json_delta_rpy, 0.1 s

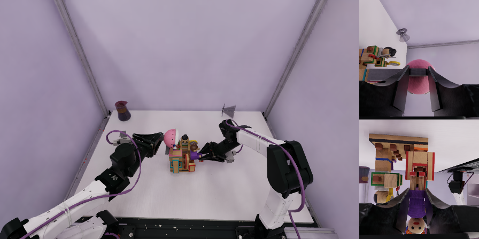R 314 -82 117, -4 62 -79, -99 -10 -2, 27. L 306 114 280, 95 -30 -5, 0 -15 99, 33. Camera -126 16 825, 70 2 -71, 2 -100 -1

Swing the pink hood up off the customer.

{"right": {"position": {"x": -0.3, "y": 0.1, "z": -0.5}, "grip": 0.00}, "left": {"grip": 0.00}}
